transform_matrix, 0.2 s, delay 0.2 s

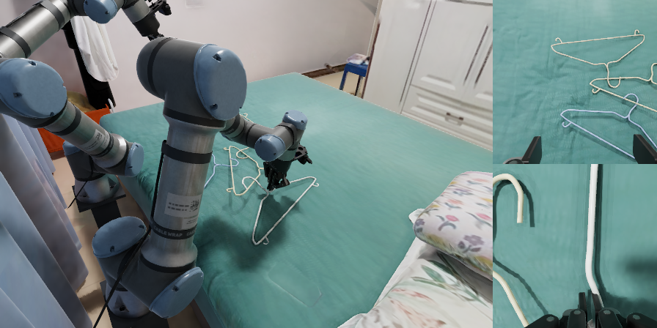R 541 -116 33, -8 22 -97, -2 -98 -22, 9. L 373 308 432, 47 1 -88, -1 -100 -1, 88. Camera -20 -804 745, 45 69 -57, 84 -55 0
right matrix: 0.997 -0.015 -0.080 0.541 0.002 -0.976 0.219 -0.116 -0.082 -0.218 -0.973 0.033; gripper: 0.009
left matrix: 0.881 -0.010 0.473 0.373 -0.015 -1.000 0.008 0.308 0.473 -0.014 -0.881 0.432; gripper: 0.088

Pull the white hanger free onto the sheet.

right matrix: 0.991 -0.116 -0.064 0.532 -0.099 -0.970 0.222 -0.095 -0.087 -0.214 -0.973 0.045; gripper: 0.000
